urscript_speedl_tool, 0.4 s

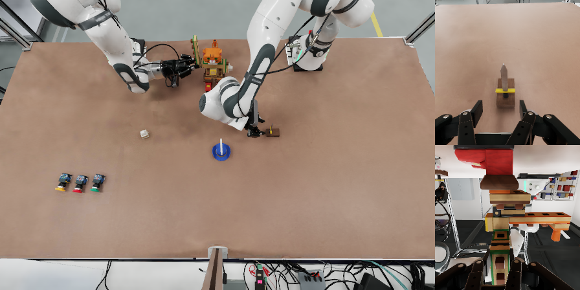R -118 776 701, 98 -21 -2, 3 2 100, 31. L 201 874 398, 79 62 -3, -3 0 -100, 61. Camera 928, -2 94 33, 100 2 0

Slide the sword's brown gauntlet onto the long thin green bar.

speedl(in_tool([0.000, 0.000, 0.000, 0.00, 0.00, 0.00]), a=5) # right
rq_move(255) # right
speedl(in_tool([0.001, 0.001, 0.001, 0.00, 0.00, 0.00]), a=5) # left
rq_move(81) # left
